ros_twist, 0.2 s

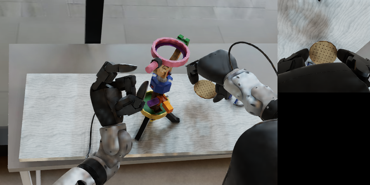R 412 -110 96, -1 -2 -100, 78 62 -2, 59, tips -24 63 126, -23 131 118, -53 60 56. L 301 93 272, 13 -68 72, 66 61 45, 28, tips 2 64 128, 2 99 131, 42 40 58. Camera -135 202 780, 61 -16 -78, -8 -99 14

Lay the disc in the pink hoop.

right_twist: {linear: {x: 0.002, y: -0.003, z: -0.008}, angular: {x: -0.02, y: -0.01, z: 0.02}}
right_gripper: {position: 0.015}
right_thumb: {thumb_x: 0.000, thumb_y: 0.000, thumb_z: 0.000}
right_index: {index_x: 0.000, index_y: 0.000, index_z: 0.000}
right_middle: {middle_x: 0.000, middle_y: 0.000, middle_z: 0.000}
left_twist: {linear: {x: 0.000, y: 0.000, z: 0.000}, angular: {x: 0.00, y: 0.00, z: 0.00}}
left_gripper: {position: 0.033}
left_thumb: {thumb_x: 0.000, thumb_y: 0.000, thumb_z: 0.000}
left_index: {index_x: 0.000, index_y: 0.000, index_z: 0.000}
left_middle: {middle_x: 0.000, middle_y: 0.000, middle_z: 0.000}
